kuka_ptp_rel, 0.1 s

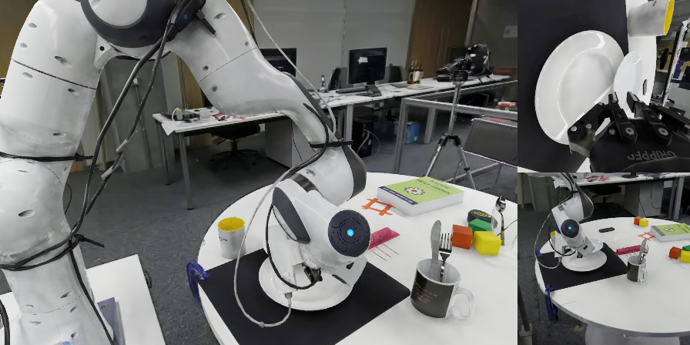R joints -1 27 -20 -128 75 119 -62, 517 -32 87, 25 71 -66, 19 63 75, 24. Camera 126 -581 577, 42 83 -37, 89 -46 -4

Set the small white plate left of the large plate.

PTP_REL {A1 -0.08, A2 0.23, A3 0.00, A4 0.21, A5 0.02, A6 -0.09, A7 -0.04}
GRIP(24.0)
